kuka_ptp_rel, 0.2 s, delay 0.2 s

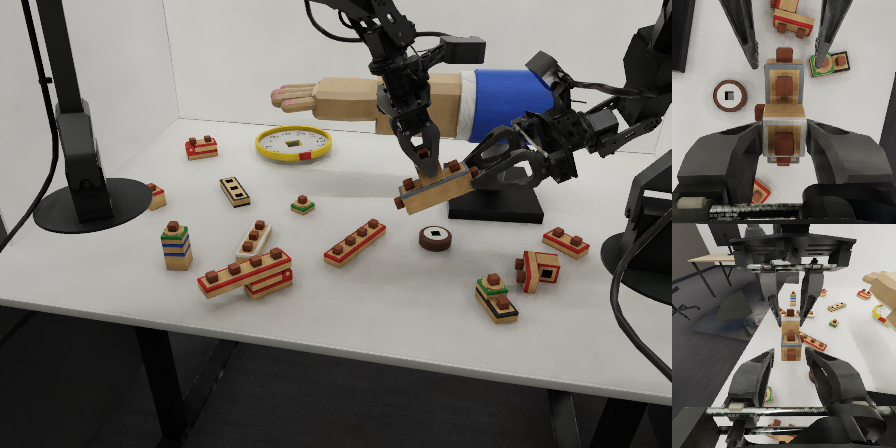R joints -5 13 49 62 77 -150, 219 -130 168, -23 89 -40, 97 24 -4, 46. L joints -54 3 28 -19 39 34, 205 -55 185, 5 -40 -91, -97 -23 5, 31. Camera -451 -73 476, 84 17 -52, 20 -98 0

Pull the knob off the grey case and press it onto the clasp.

R: PTP_REL {A1 1.24, A2 0.45, A3 0.40, A4 1.20, A5 -1.05, A6 -0.69}
R: GRIP(45.9)
L: GRIP(0.0)
